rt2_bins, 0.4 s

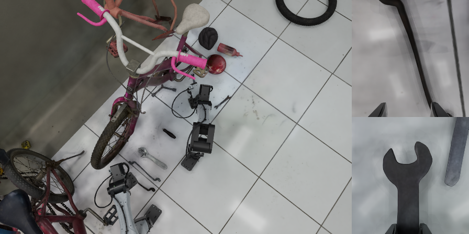R 194 -491 48, 45 -24 -86, -50 -86 -2, 16. L 196 103 118, 7 -3 -100, -27 -96 1, 30. Camera 6 -77 1420, 15 -18 -97, -81 -59 -1

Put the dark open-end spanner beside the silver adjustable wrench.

0 124 164 130 127 127 139 255 128 128 128 128 128 128 177
